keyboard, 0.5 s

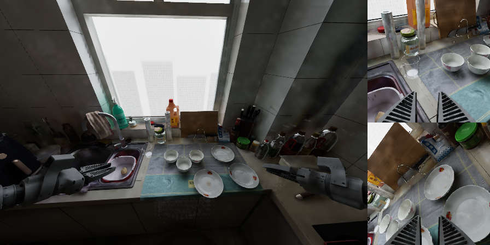R 407 446 328, -41 53 74, 71 69 -11, 26. L -355 446 331, 41 53 74, 87 0 -49, 31. Base. Head 0 30. Camera 672, 0 51 86, 100 0 0

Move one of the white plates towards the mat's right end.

R> x1 B 25 1 0.0
